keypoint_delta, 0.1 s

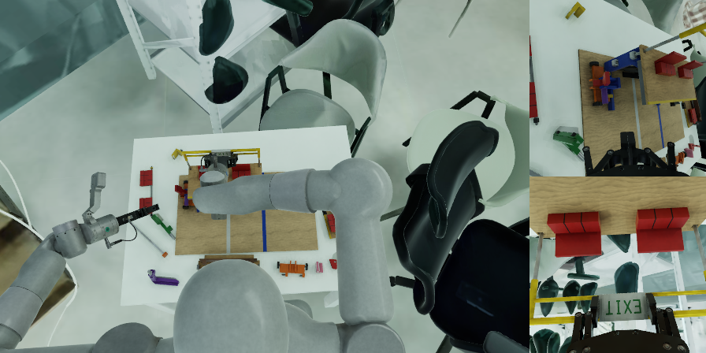R -134 1036 517, -3 70 71, -100 0 -4, 55. L -341 1116 382, 59 61 53, 72 -69 -1, 0. Camera 1278, 0 92 40, 100 1 0

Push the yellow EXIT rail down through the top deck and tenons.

R500507500460501498541501502 L500500500
